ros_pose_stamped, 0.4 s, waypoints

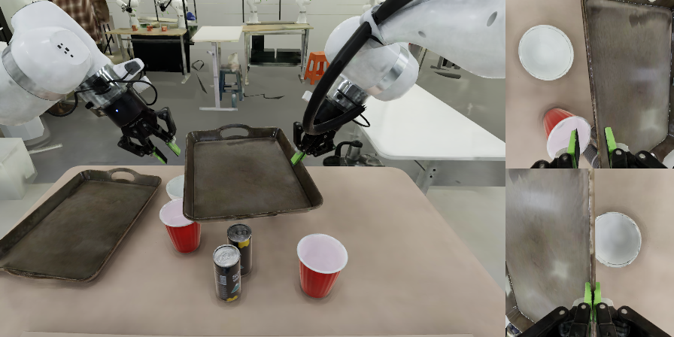R 540 -149 180, -10 53 -84, 14 -83 -54, 4. L 485 158 226, 8 -52 -85, 14 -84 53, 30. Camera -90 -35 569, 83 0 -55, 0 -100 1
right_pose: {position: {x: 0.5399, y: -0.1488, z: 0.1805}, orientation: {x: -0.957, y: -0.081, z: 0.031, w: 0.277}}
right_gripper: {position: 0.0039}
left_pose: {position: {x: 0.4848, y: 0.1583, z: 0.2265}, orientation: {x: 0.958, y: 0.080, z: 0.021, w: 0.273}}
left_gripper: {position: 0.0304}

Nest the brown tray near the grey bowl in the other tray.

right_pose: {position: {x: 0.5387, y: -0.1443, z: 0.1800}, orientation: {x: -0.957, y: -0.081, z: 0.030, w: 0.277}}
right_gripper: {position: 0.0000}
left_pose: {position: {x: 0.4846, y: 0.1583, z: 0.2259}, orientation: {x: 0.957, y: 0.081, z: 0.027, w: 0.276}}
